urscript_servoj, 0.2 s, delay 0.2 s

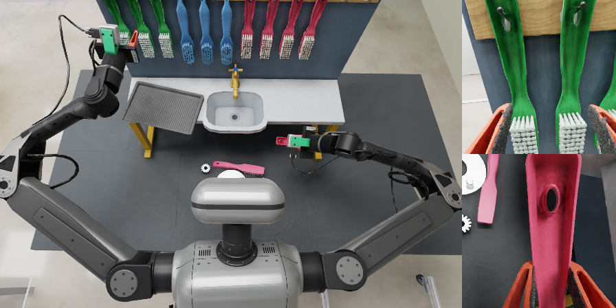R joints 43 114 -46 -18 -53 -16, 432 -223 268, 46 48 -75, 88 -11 47, 25. L joints -64 127 -67 62 56 -74, 619 307 581, 100 -8 -4, -9 -99 -6, 59. Camera -17 24 1172, 41 -2 -91, -2 -100 1
servoj([0.7570, 1.9921, -0.7987, -0.3066, -0.9327, -0.2710]) # right
rq_move(190) # right
servoj([-1.1155, 2.2192, -1.1742, 1.0797, 0.9810, -1.2924]) # left
rq_move(99) # left

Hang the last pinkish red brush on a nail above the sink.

servoj([0.9289, 1.9108, -0.7464, -0.5346, -0.8810, 0.2401]) # right
rq_move(255) # right
servoj([-1.0508, 2.1137, -0.8734, 1.0406, 0.9757, -1.1670]) # left
rq_move(98) # left
